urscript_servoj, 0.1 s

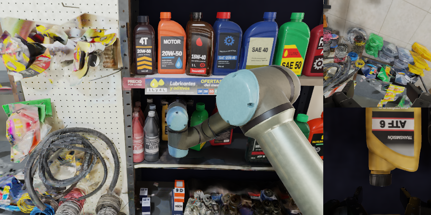R joints 102 -39 83 -218 -124 4, 828 -318 244, 92 -37 -9, 37 93 0, 66. L joints 73 -127 112 -104 -83 -14, 375 536 426, 48 -1 -88, 1 100 -1, 88. Camera -100 78 614, 87 -30 -39, -33 -95 0
servoj([1.7812, -0.6776, 1.4442, -3.8082, -2.1695, 0.0657]) # right
rq_move(62) # right
servoj([1.2692, -2.2094, 1.9495, -1.8088, -1.4473, -0.2493]) # left
rq_move(0) # left

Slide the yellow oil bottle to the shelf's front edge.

servoj([1.7489, -0.5999, 1.3442, -3.7877, -2.1383, 0.0607]) # right
